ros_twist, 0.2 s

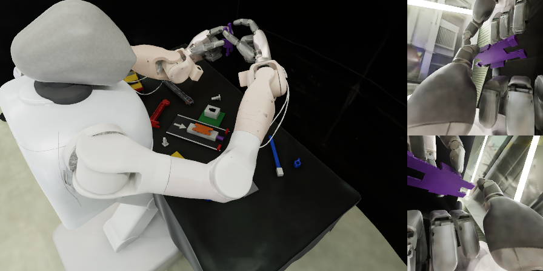R 530 -13 465, -33 94 11, -94 -33 -4, 50, tips -52 -67 201, -48 -127 200, -22 -78 97, -3 -80 91, 16 -85 80. L 526 3 426, 29 -87 40, 94 33 4, 45, tips -47 71 197, -46 126 198, -25 78 97, -3 80 93, 15 86 83. Camera -18 -594 950, 36 49 -79, 80 -61 -1

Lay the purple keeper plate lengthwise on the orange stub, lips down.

right_twist: {linear: {x: -0.005, y: 0.013, z: 0.002}, angular: {x: 0.00, y: 0.00, z: 0.00}}
right_gripper: {position: 0.053}
right_thumb: {thumb_x: 0.000, thumb_y: 0.000, thumb_z: 0.000}
right_index: {index_x: 0.000, index_y: 0.000, index_z: 0.000}
right_middle: {middle_x: 0.000, middle_y: 0.000, middle_z: 0.000}
right_ring: {ring_x: 0.000, ring_y: 0.000, ring_z: 0.000}
right_little: {little_x: 0.000, little_y: 0.000, little_z: 0.000}
left_twist: {linear: {x: 0.000, y: 0.000, z: 0.000}, angular: {x: 0.00, y: 0.00, z: 0.00}}
left_gripper: {position: 0.027}
left_thumb: {thumb_x: 0.000, thumb_y: 0.000, thumb_z: 0.000}
left_index: {index_x: 0.000, index_y: 0.000, index_z: 0.000}
left_middle: {middle_x: 0.000, middle_y: 0.000, middle_z: 0.000}
left_ring: {ring_x: 0.000, ring_y: 0.000, ring_z: 0.000}
left_little: {little_x: 0.000, little_y: 0.000, little_z: 0.000}
